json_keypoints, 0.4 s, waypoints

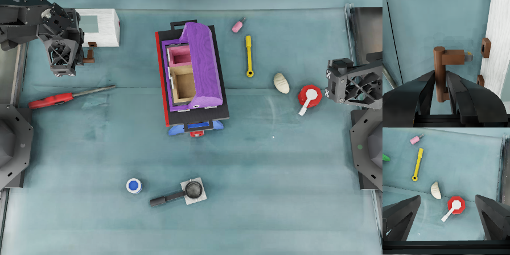R 100 -269 270, 69 13 -71, 18 -98 0, 65. L 214 279 38, 0 -1 -100, 100 2 0, 11. Camera -155 2 783, 26 0 -97, 1 -100 0
{"right": {"points": [16.3, -284.1, 354.6, 92.2, -227.3, 269.8, 107.1, -310.5, 269.5]}, "left": {"points": [214.3, 280.9, 158.0, 229.8, 279.5, 38.1, 199.1, 278.8, 38.0]}}

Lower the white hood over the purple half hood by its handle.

{"right": {"points": [16.4, -284.0, 354.6, 92.2, -227.0, 269.8, 107.2, -310.6, 269.5]}, "left": {"points": [226.1, 283.8, 144.6, 231.6, 281.6, 24.3, 211.7, 281.2, 25.1]}}
